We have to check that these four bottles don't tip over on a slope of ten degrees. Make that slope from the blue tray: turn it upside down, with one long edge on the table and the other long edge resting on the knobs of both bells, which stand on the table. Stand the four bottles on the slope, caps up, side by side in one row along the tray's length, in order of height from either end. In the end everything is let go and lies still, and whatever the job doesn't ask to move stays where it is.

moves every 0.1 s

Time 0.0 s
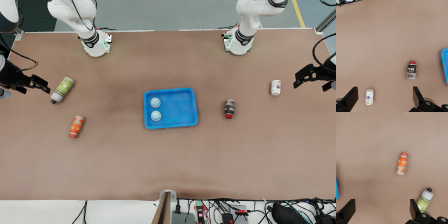C570 R371647323501600501400501499091e364593440 L623635320502600496401502515090e625593438

R510509501500502500492
R521518503500504500492
R531527504500506500492
R539531506500507500500
R536528507499507500500
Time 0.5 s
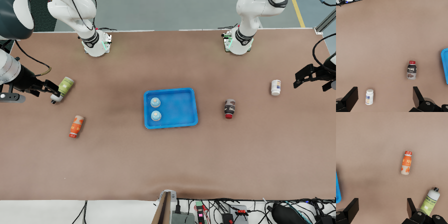C570 R379655323501600502400501503083e365593440 L623635320502600496401502515090e625593438

R535527508499508500500
R534526509499508500500
R536527510499509500500
R529520509499507500500
R530521509499507500500
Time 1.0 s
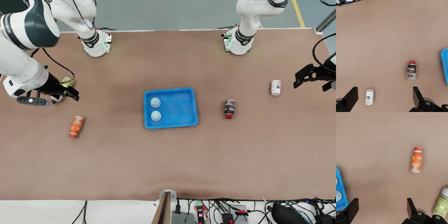C570 R391666325501600502401501510083e367593440 L623635320502600496401502515090e625593438

R530522509498508500500
R534526508498509500500
R529521508499507500500
R530522508499507500500
R531524506499507500500
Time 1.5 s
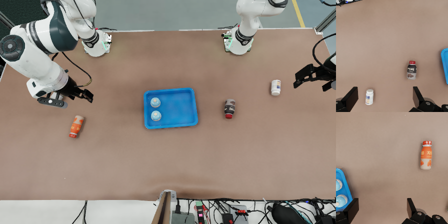C570 R402675327501600501402501518083e369593441 L623635320502600496401502515090e625593438

R534528505499508500500
R529524504499507501500
R530525504499507501500
R531526503499508501500
R534529503499508501500
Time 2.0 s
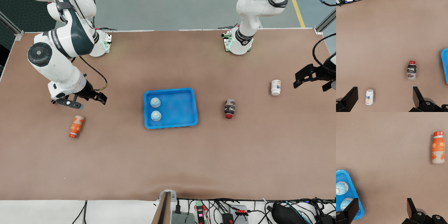C570 R414685329502600501403502525083e371594439 L623635320502600496401502515090e625593438

R527524502499507501500
R528525501499507502500
R528526501499507502500
R532529501499508502500
R527524501498506502500
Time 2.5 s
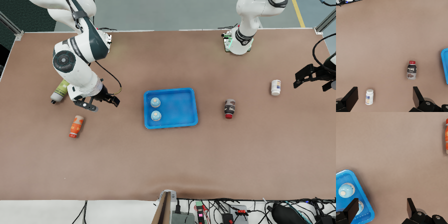C570 R426695331503600502406502533083e374596434 L623635320502600496401502515090e625593438

R528525501498506502500
R528526500498507503500
R532528501498508503500
R527524500498506502500
R529525500499506502500
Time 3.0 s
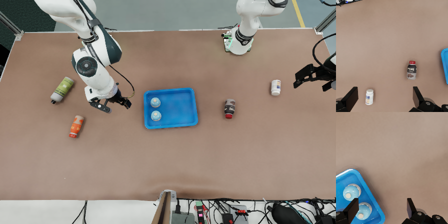C570 R437705333502600502408501540083e378598430 L623635320502600496401502515090e625593438

R529526499499506502500
R533528499498507502500
R529522497498506502500
R532523497498507502500
R533524495498507501500
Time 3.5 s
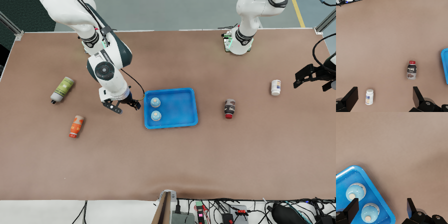C570 R447715336501600502411500546083e382602425 L623635320502600496401502515090e625593438

R537526495498508501500
R531522494498506501500
R533523495499506502500
R535524494498506502500
R538527494498507502500
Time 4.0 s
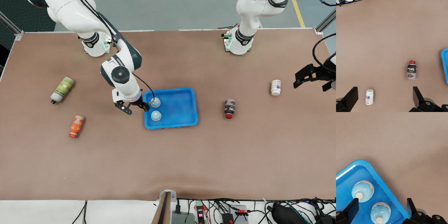C570 R458725337501600502415500552083e387607420 L623635320502600496401502515090e625593438

R532522494498506501500
R532523493498506501500
R529520492498506501500
R528518491498506502500
R525516492497505502500
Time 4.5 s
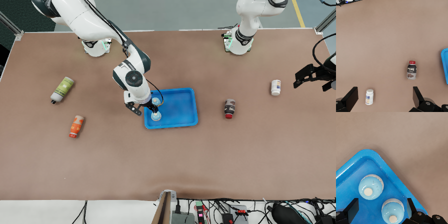C570 R469733339502600503418500557083e393614415 L623635320502600496401502515090e625593438

R522513491497504502500
R519511491497503502500
R515508491497503502500
R513506490497503502500
R511505491497503502500
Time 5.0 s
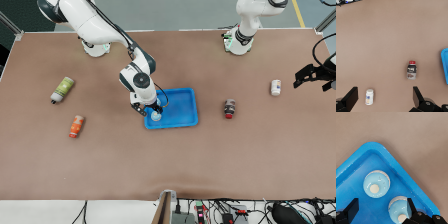C570 R475738339501600502420500560083e397618414 L623635320502600496401502515090e625593438

R511504491497502501500
R511504492497502501500
R510504492497502502500
R508503491497502502500
R506502491497502502500
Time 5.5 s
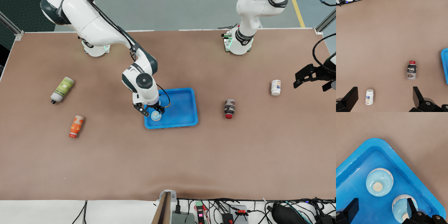C570 R477739340502600502420500560083e398619413 L623635320502600496401502515090e625593438

R504500491498502502500
R503499491498501502500
R503499491498501502500
R502499492498501502500
R502500494
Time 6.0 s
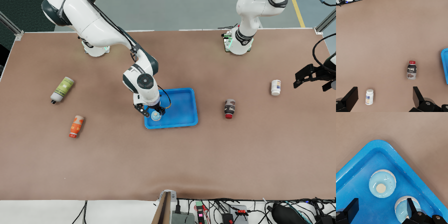C570 R478739338501600501421500561083e399620412 L623635320502600496401502515090e625593438

R501500497
hold
hold
hold
hold
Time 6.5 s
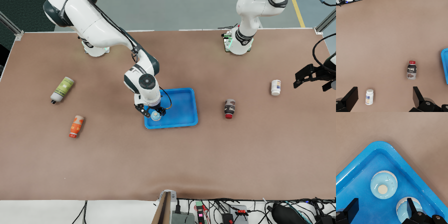C570 R478740337500600500421500561083e400621412 L623635320502600496401502515090e625593438

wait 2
R498507498
R497514495
R497523493
R498529492
R501524492
R503523492
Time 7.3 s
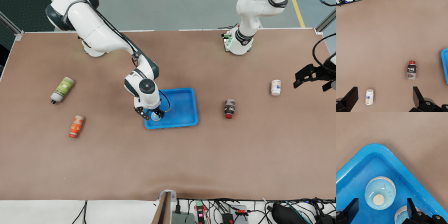C570 R476747336498600501421498562083e401625410 L623635320502600496401502515090e625593438

R504520493
R504518493
R504515494
R504513495
R504511496
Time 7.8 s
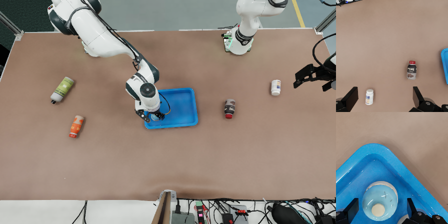C570 R476753335498600501422498562083e402628408 L623635320502600496401502515090e625593438

R504510496
R503510496
R503511496
R504509497
R504506497
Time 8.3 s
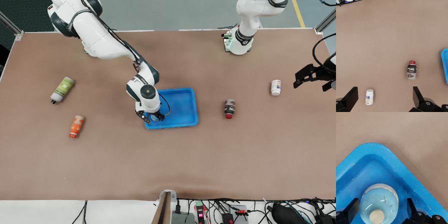C570 R476756335499600502422498562083e403630407 L623635320502600496401502515090e625593438

R504503497
R504501496
R503501496
R502501497
R501501499
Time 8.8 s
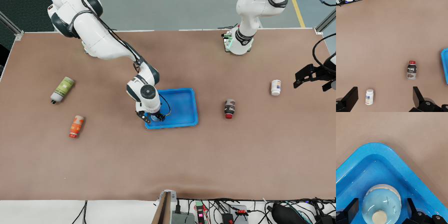C570 R477757334500600500421499562083e403630407 L623635320502600496401502515090e625593438

hold
hold
hold
hold
R500500500500500500460
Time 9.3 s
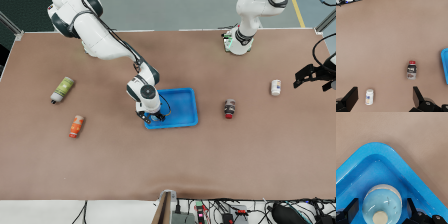C570 R477757334500600500421500561083e403631407 L623635320502600496401502515090e625593438

R500500501500500500460
R500500501500500500460
R500500501500500500460
R499500501500500500460
R499500501500500500460
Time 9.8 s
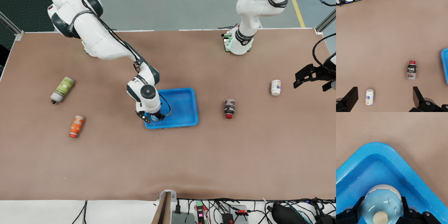C570 R477757334500600500421500561064e403630407 L623635320502600496401502515090e625593438

R499500501500500500460
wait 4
R500487503
R500475506
R500461515
R500450525
R498447543
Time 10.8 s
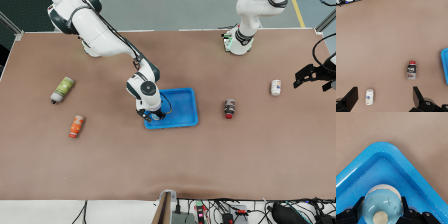C570 R479750335501600498420502560064e402626410 L623635320502600496401502515090e625593438

R496448559
R495460567503503501490
R494471570503503500490
R493480567503504500490
R493486550502504499490
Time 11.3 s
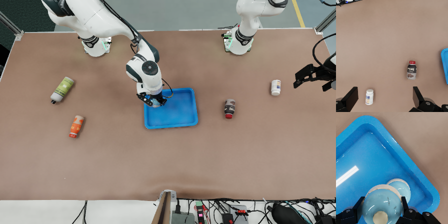C570 R480740354499600498419500559064e399614420 L623635320502600496401502515090e625593438

R494490548502504499490
R496492548502504499490
R498493554502504499490
R499492547502504499490
R499492549501504499490
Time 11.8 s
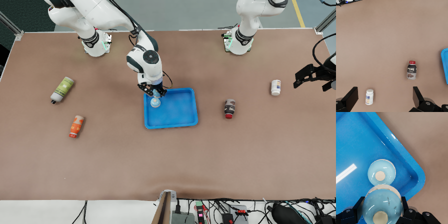C570 R480741368499600499419500559064e398609426 L623635320502600496401502515090e625593438

R498491551501504499490
R498492555501504499490
R497492546501504499490
R496496546501504499490
R496500546501504499490
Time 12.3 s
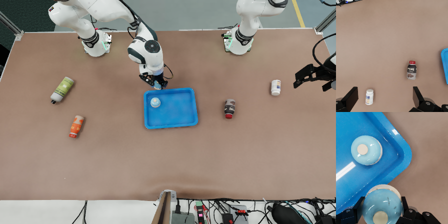C570 R481742383499600499419500559064e398605431 L623635320502600496401502515090e625593438

R496504548501504499490
R497512548501504499490
R497515544501504499490
R496514536500503500490
R496515526
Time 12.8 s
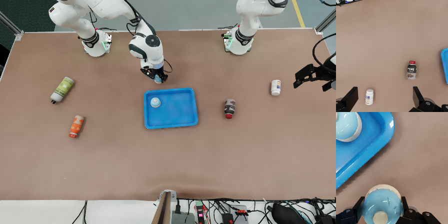C570 R481749398500600500420500559064e400605434 L623635320502600496401502515090e625593438

R498515518
R499516511
R499516508
R500513505
R500511503
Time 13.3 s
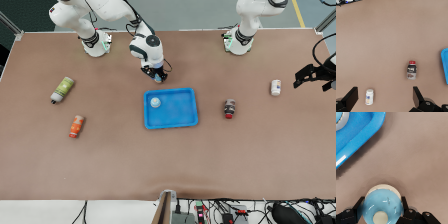C570 R481754402500600501420500559064e402606434 L623635320502600496401502515090e625593438

R500510502
R500509501
R501510502
R501510502
R501508502
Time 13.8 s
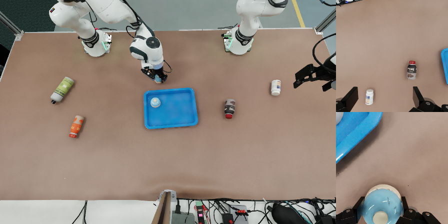C570 R480757402500600500420500559064e403607433 L623635320502600496401502515090e625593438

R501505501
R502502501
R502501500
R502501500
R502501500
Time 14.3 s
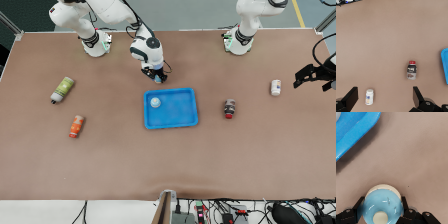C570 R480758402500600500420500560064e404608432 L623635320502600496401502515090e625593438

R502501500
R502501500
R502501501
R502501501
R502501501
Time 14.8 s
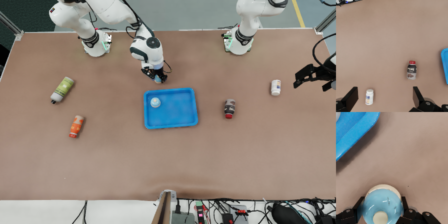C570 R480758402500600500420500561064e404608432 L623635320502600496401502515090e625593438

R502501501
R502501501
R502501501
R502501501500501500519
R502501501500501500519
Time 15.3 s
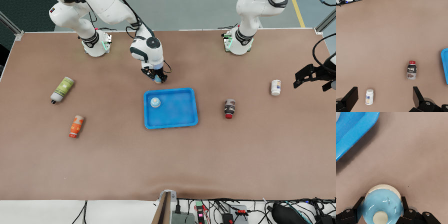C570 R480758402500600500421500561066e404608433 L623635320502600496401502515090e625593438

R502501501500501500519
R502501501500501500515
hold
hold
R500500498
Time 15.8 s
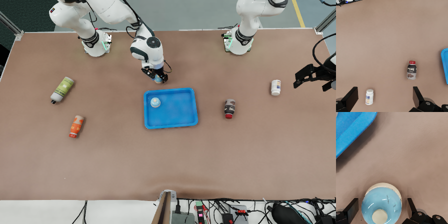C570 R481758403500600500421500562083e404608433 L623635320502600496401502515090e625593438

R500500498
hold
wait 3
R500487498
R500474497
R498460492
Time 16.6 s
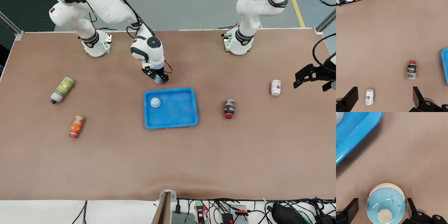C570 R482757401500600499421501562083e403608433 L623635320502600496401502515090e625593438

R494447488
R490440479502502500500
R488437472
R486448466502502500500
R487461464503502500500
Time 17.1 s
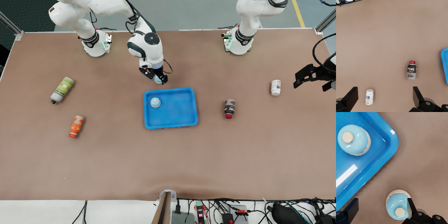C570 R481739389500600497424502565083e397602435 L623635320502600496401502515090e625593438

R489473468503502500500
R491484467504501500500
R492490464504501500500
R493496461504501499500
R495502462505501499500
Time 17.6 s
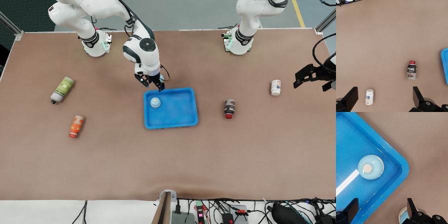C570 R477734372499600495426503568083e394603433 L623635320502600496401502515090e625593438

R497506467505501499500
R500507473505500499500
R502505480505500499500
R502504486505499499500
R502503490505499499500
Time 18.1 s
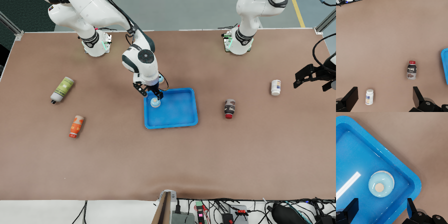C570 R476737361499600496428502570083e396607427 L623635320502600496401502515090e625593438

R501503493505499499500
R501502494504499499500
R501502495504499499500
R501502495504498499500
R500502495504498499500
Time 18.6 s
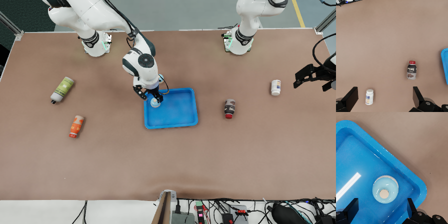C570 R476738357499600496429502570083e397609424 L623635320502600496401502515090e625593438

R500501497504498499500
R500500499504498499500
R500499502504498499500
R501498503504498499500
R501497504504498499500
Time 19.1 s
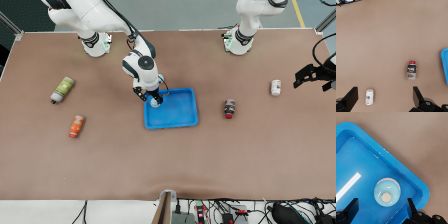C570 R475739356499600497429502570083e397610423 L623635320502600496401502515090e625593438

R501497504504498499500
R501497504504499498500
R501498503503499499500
R500499502
R501500503
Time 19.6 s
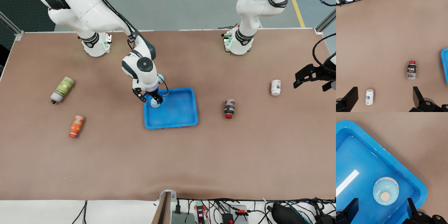C570 R475738356499600500428500569083e397610423 L623635320502600496401502515090e625593438

R502500503
R502500502
hold
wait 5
R500508500
R500516500
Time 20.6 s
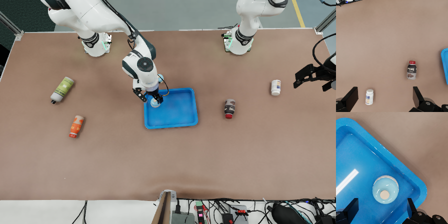C570 R475739357499600501428499569083e397610423 L623635320502600496401502515090e625593438

R500526500
R501532499
R502526498
R501524496
R500520495
